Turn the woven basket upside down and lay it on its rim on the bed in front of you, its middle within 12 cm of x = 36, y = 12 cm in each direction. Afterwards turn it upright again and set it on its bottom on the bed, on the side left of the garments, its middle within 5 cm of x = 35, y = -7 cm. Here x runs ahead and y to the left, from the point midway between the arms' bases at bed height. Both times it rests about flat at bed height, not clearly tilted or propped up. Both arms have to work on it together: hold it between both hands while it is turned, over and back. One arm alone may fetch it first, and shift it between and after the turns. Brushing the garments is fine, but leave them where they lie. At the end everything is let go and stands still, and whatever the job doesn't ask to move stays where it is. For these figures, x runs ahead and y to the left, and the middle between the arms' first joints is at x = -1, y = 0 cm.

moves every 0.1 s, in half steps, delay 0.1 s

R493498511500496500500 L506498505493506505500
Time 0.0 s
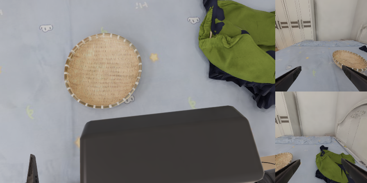C578 R587603272485532594599502515095 L421634236484531594599499517094

R485494523500492500500 L509496509487510509500
R476494538498486498491 L514494516480516514490
R471496545498484498491 L518494518476520516490
R466496553498482500488 L518494522474522515488
R466498555496482498492 L518496524472524515493
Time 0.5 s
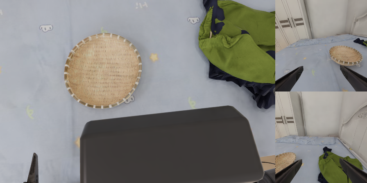C578 R582601278476531592597501525085 L424632239492541591599511504084

R466502559498482498489 L521498528472526515490
R467504561498484498492 L521498530472528513493
R464512558496482498489 L515500532474524513489
R460510558498480498492 L520502534475530509492
R457516560498480498488 L516504536475528509488
